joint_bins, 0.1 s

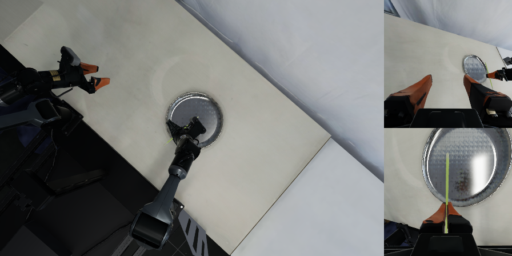R joints 9 92 -52 26 44 9, 279 -141 102, 12 33 -94, -16 -93 -34, 3. L joints -17 53 -38 -13 34 -9, 247 199 237, 67 -30 -68, -8 -94 34, 72. Camera 269 -214 1057, 6 5 -100, 65 -76 0

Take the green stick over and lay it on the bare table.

130 126 132 161 126 99 0 125 151 108 113 138 135 154
